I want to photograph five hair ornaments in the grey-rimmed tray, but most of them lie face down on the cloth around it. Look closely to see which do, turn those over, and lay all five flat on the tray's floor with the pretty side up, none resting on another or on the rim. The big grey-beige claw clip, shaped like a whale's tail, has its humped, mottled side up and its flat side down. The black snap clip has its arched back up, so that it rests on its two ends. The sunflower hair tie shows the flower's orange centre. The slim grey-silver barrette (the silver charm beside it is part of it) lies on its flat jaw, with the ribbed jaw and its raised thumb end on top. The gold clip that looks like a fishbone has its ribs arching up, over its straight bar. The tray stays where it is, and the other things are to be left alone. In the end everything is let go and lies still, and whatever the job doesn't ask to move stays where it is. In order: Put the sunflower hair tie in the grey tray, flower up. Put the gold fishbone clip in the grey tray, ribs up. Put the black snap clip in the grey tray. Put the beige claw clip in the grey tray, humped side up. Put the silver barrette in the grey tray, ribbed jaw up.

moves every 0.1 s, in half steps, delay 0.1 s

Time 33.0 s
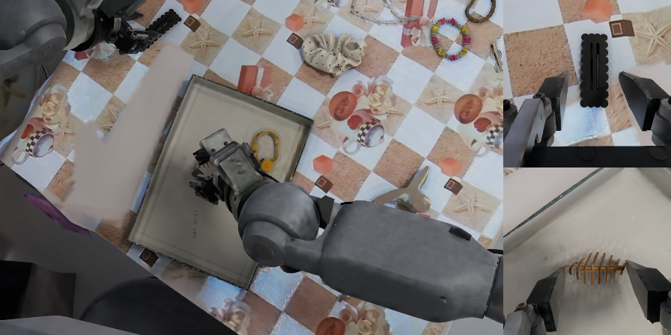C579 R483771305466583544580501560056e591683244 L460770363541584535567499426044e366674279

R499518498e497486521 L512526505
R501518496e497480528 L507524504498500499500e514494521
R504512501 L505520505e512488522
R504510501 L503514510
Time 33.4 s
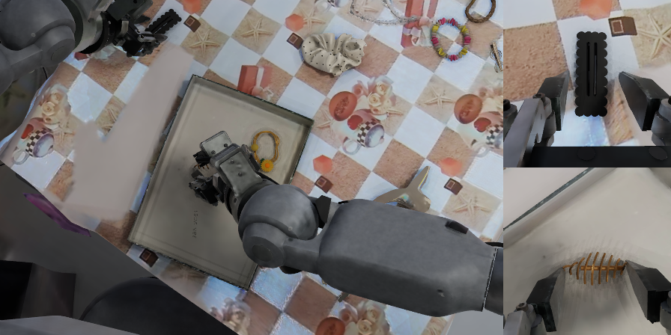C579 R483774305466583544580501560056e591681247 L462775364541584535567498426044e369675281

R500506500 L505508505
Re497484519 L505504503
R499502498498500501514e497484519 L502500501500500500473e503488512
R502500501499498498511 L502500499500500500473e501488510
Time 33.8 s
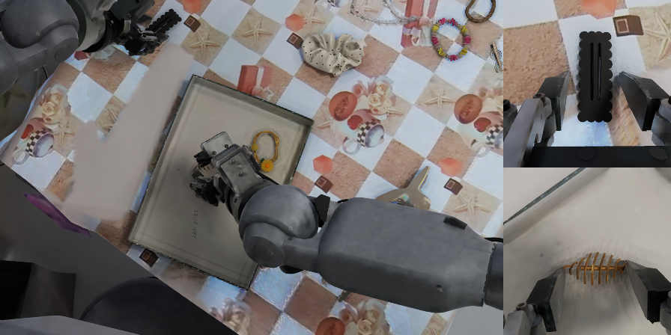C579 R483775305466583544580501560058e590680249 L463777365541584535567498426038e370674283

R500500500499500498507 L498500501501500502480
L498498501500500500490
L502498499500500500490
L500500500500500500490
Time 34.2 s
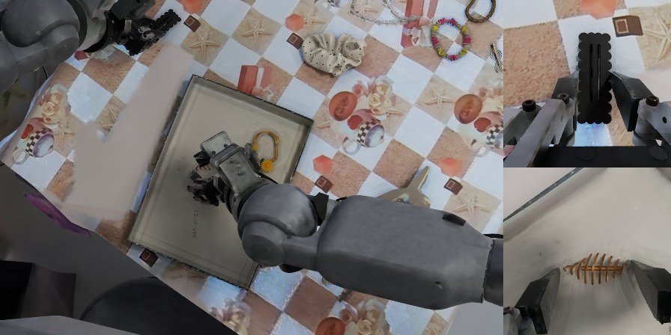C579 R483776305467584543580501560065e590679250 L462777365541585535567498426028e370673284

hold
R503486497 L502484499
R507472496 L501468502
R530464490498500499500 L509450494502502499490
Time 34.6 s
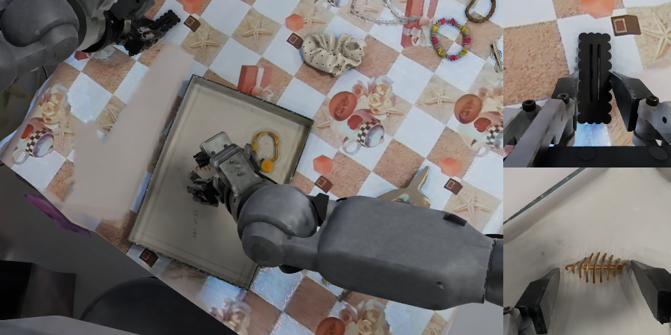C579 R483773304467584543580501560065e592677250 L462775364540585534567498426028e369672284

R554462485495500495500 L516442483502504499490
R547472489e531448500 L516456483e488464509
R548482493497500497500e531446498 L520472480501506498490e493468512
R564490485494498493500 L518486468501508502490
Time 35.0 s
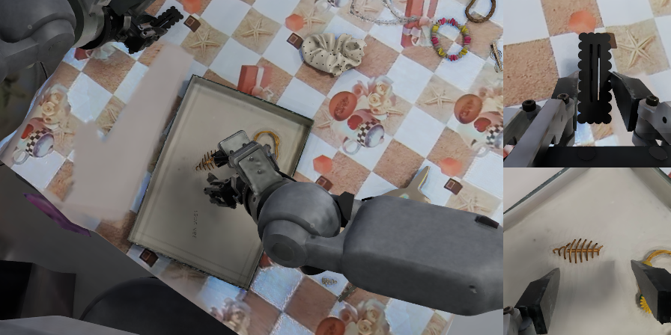C579 R491768302468586541580501560065e597671248 L465767361542584534566498425028e367668284

R578492483494500493500 L524490458500508500490
R549494489 L518490474
R551496488497500497482e524458487 L514492475500504500490e498482509
R562492483495498495482e528446482 L518494466501504502490e499478513
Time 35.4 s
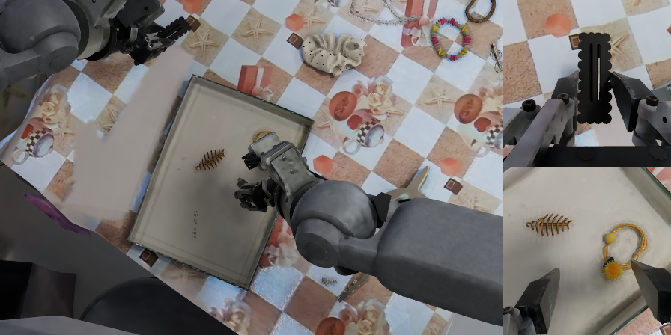C579 R503766299470588537579501561061e604661242 L468765355543584532562498422028e366665284

R579492485494500493487 L525490460500508500490
R549494491495500495500 L516492473
R549494489495500495500 L515492477500504500490
R560492484495500495500 L519490470501504502490
